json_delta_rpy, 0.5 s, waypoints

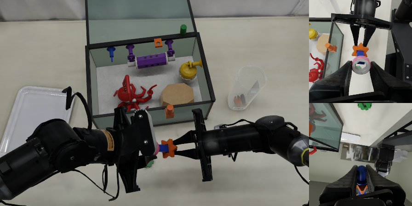R 174 -37 190, -1 91 -42, -98 -8 -17, 14. L 156 23 265, 18 -56 -81, -98 -15 -12, 33. Camera 3 4 852, 40 1 -92, -2 -100 -1

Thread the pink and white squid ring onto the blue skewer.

{"right": {"position": {"x": -0.2, "y": 0.0, "z": 0.2}, "rotation": {"roll": 0.0, "pitch": 0.1, "yaw": 0.0}, "grip": 0.00}, "left": {"position": {"x": 2.7, "y": -9.5, "z": -13.4}, "rotation": {"roll": 0.0, "pitch": 0.0, "yaw": -0.1}, "grip": 0.00}}
